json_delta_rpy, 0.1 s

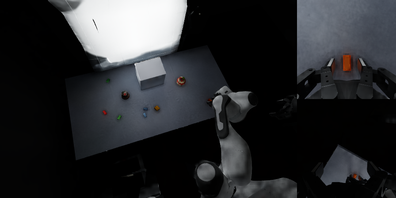R 338 -555 261, 14 9 -99, -53 85 0, 85. L 521 -370 22, 32 12 -94, 35 -94 0, 45. Camera 356 166 1009, 30 -9 -95, -29 -96 0

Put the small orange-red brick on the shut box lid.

{"left": {"grip": 0.49}}
